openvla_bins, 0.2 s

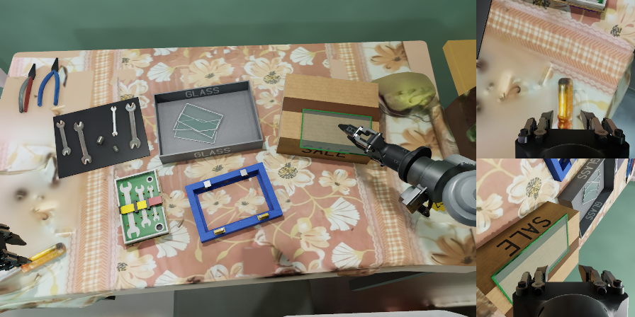R 255 -61 848, -48 -42 77, -61 -46 -64, 51. L -478 211 812, 11 40 91, 50 77 -40, 46. Camera 916, 0 -41 -91

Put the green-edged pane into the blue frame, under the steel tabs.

129 140 124 138 107 143 144 128 128 128 128 128 128 131
